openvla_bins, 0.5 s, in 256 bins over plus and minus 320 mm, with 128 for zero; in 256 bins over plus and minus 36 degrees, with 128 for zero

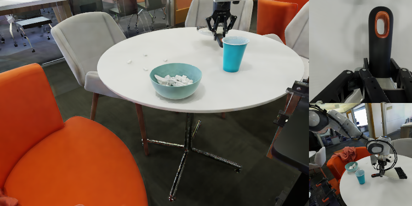R 299 -301 918, 6 91 40, -100 6 2, 36. Camera 372, -7 -81 -58

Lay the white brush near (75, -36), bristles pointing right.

116 118 146 135 220 193 0
